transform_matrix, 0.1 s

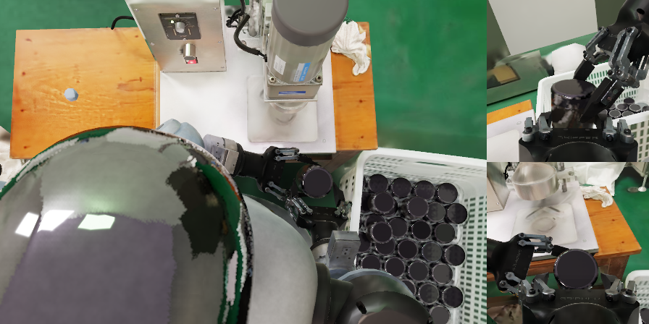R 195 -172 528, 72 17 -67, 13 -99 -11, 80. L 205 -173 505, 3 -91 -41, -97 7 -22, 62. Camera 63 -55 1461, 15 3 -99, 20 -98 0
right matrix: 0.681 0.134 0.720 0.195 0.013 -0.985 0.171 -0.172 0.732 -0.108 -0.673 0.528; gripper: 0.080
left matrix: -0.225 -0.974 0.029 0.205 -0.402 0.065 -0.913 -0.173 0.888 -0.217 -0.406 0.505; gripper: 0.062

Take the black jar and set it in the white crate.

right matrix: 0.688 0.133 0.713 0.201 0.013 -0.985 0.171 -0.171 0.726 -0.108 -0.679 0.525; gripper: 0.081
left matrix: -0.225 -0.974 0.030 0.205 -0.401 0.064 -0.914 -0.173 0.888 -0.218 -0.405 0.505; gripper: 0.044
